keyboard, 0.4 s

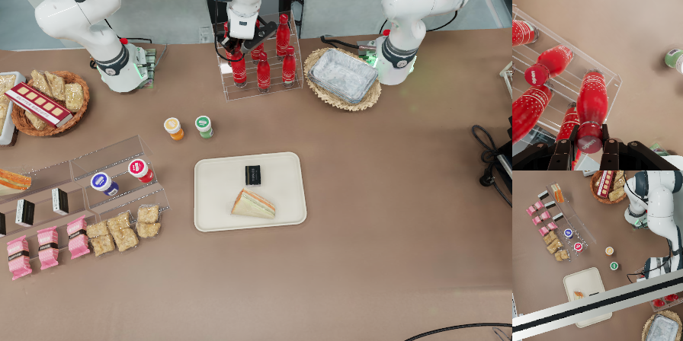R -107 811 776, -22 96 19, -70 -2 -71, 29. Camera 1054, -4 92 38, 100 5 0

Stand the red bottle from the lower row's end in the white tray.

> f2 x29
